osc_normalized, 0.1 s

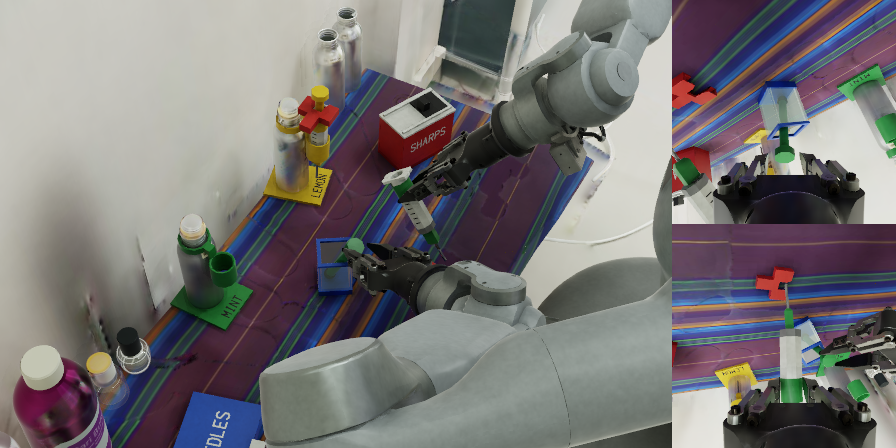R 411 -58 165, 62 21 -75, -8 97 21, 25. L 441 25 117, 76 -44 -49, 60 76 24, 37. Camera 141 676 1068, 29 -55 -78, -89 -46 0

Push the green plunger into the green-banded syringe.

[0.000, 0.000, 0.000, 0.000, 0.000, 0.000, 1.00, 0.012, -0.007, -0.006, 0.000, 0.000, 0.000, 0.32]
